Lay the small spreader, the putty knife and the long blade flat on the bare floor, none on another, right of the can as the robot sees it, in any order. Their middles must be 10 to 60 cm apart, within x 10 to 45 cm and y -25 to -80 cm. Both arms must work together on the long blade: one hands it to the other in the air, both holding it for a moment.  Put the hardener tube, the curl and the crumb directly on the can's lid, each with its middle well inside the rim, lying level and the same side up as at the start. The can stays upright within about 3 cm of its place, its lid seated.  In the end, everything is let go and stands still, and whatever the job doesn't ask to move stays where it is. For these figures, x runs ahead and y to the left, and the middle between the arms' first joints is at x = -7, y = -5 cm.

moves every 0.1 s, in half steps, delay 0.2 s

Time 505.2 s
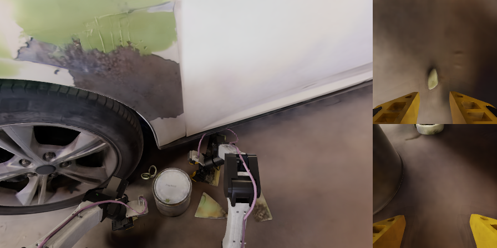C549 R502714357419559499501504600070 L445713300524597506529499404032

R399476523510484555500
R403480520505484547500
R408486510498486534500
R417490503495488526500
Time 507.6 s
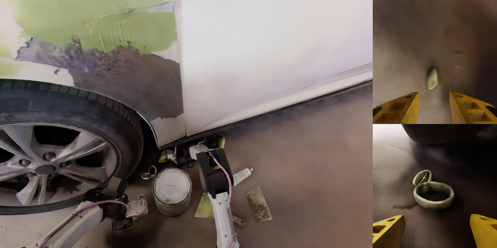C549 R469716357409537481480502598070 L445713300524597506529499404032

R498494498
R498494500
R500496500
hold
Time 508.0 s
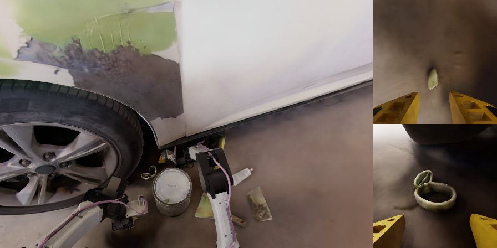C549 R468715357409536480479502598070 L445713300524597506529499404032

hold
hold
hold
R496502500
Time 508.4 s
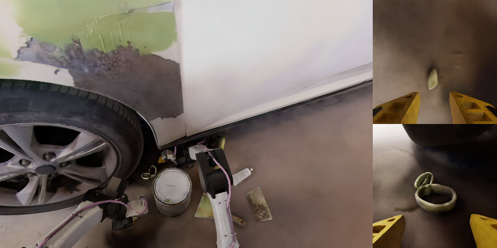C549 R468715357409535480479502598070 L445713300524597506529499404032

R492502497
R483502494500498498500
R473504491500496498500
R467506488500494496500
R465508492500494496500
R468508497500496496500
R472508497500496496500
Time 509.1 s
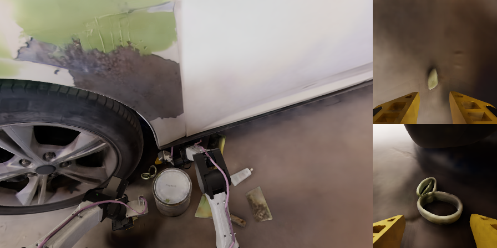C549 R463715355409535476475503597070 L445713300524597506529499404032

R482506500
R488506503
R494506503
R498506504
